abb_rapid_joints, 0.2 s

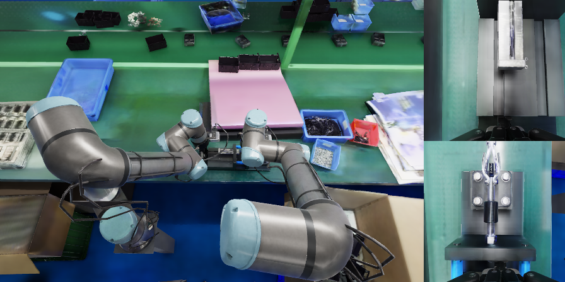R joints 82 -102 141 -128 -89 -98, 332 -191 85, 0 1 -100, -100 0 0, 0. L joints 38 -80 131 -148 -95 -141, 367 -5 40, 0 -15 -99, -100 1 0, 0. Camera -122 -46 1039, 49 1 -87, 1 -100 0
T_ROB_R: MoveAbsJ [81.8,-102.4,140.7,-128.0,-89.3,-98.0], vmax, fine, tool0;
T_ROB_R: g_MoveTo 0.0;
T_ROB_L: MoveAbsJ [38.5,-79.6,131.1,-148.0,-95.0,-141.4], vmax, fine, tool0;
T_ROB_L: g_MoveTo 0.3;

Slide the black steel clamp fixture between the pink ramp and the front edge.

T_ROB_R: MoveAbsJ [80.8,-103.0,140.5,-127.2,-89.4,-99.0], vmax, fine, tool0;
T_ROB_L: MoveAbsJ [38.0,-79.7,130.4,-147.6,-95.0,-141.9], vmax, fine, tool0;
T_ROB_L: g_MoveTo 0.4;
